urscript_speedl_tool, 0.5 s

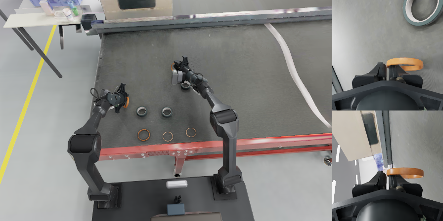R 43 776 732, -51 22 83, -6 96 -29, 4. L -250 866 569, 19 77 61, -29 64 -72, 3. Camera 936, -2 87 48, 100 2 0

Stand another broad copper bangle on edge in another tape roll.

speedl(in_tool([0.024, 0.042, -0.048, -0.14, -0.22, -0.63]), a=5) # right
rq_move(255) # right
speedl(in_tool([0.047, 0.001, -0.015, -0.07, 0.21, -0.64]), a=5) # left
rq_move(255) # left
